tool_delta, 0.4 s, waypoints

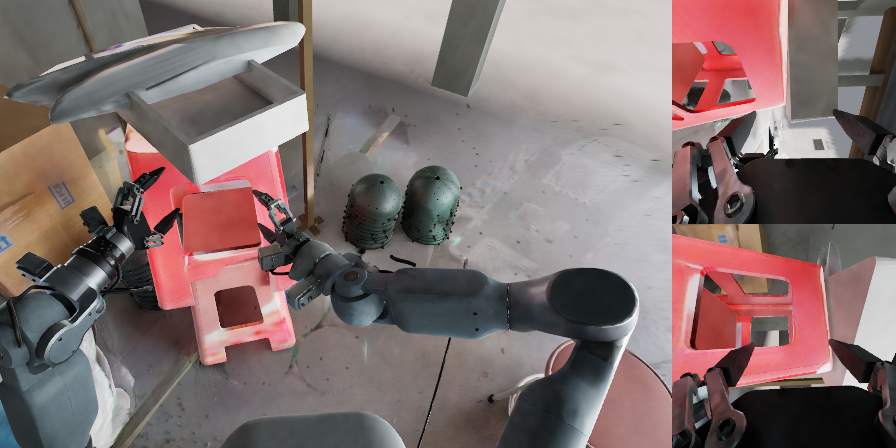R -134 633 586, -70 0 72, -1 -100 0, 100. L -264 525 524, 40 -1 92, 0 -100 -1, 101. Camera 1354, 4 75 65, 100 -5 0

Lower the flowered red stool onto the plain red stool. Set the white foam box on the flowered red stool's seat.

R500500500500500500501 L500464492501500499501
